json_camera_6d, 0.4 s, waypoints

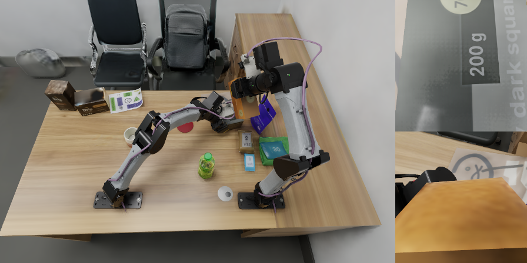R 167 -158 768, -25 -7 96, 94 -27 23, 58. L 132 -45 1074, 58 25 78, 29 83 -48, 61. Camera 945, 2 -50 -87
{"right": {"position": [0.167, -0.158, 0.768], "rotation": [-0.245, -0.961, -0.130, 0.936, -0.269, 0.228], "gripper": 0.058}, "left": {"position": [0.132, -0.045, 1.074], "rotation": [0.764, -0.501, -0.406, 0.288, 0.828, -0.481], "gripper": 0.061}}

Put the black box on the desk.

{"right": {"position": [0.167, -0.157, 0.768], "rotation": [-0.246, -0.960, -0.131, 0.935, -0.271, 0.227], "gripper": 0.053}, "left": {"position": [0.132, -0.045, 1.075], "rotation": [0.764, -0.499, -0.409, 0.287, 0.831, -0.477], "gripper": 0.059}}
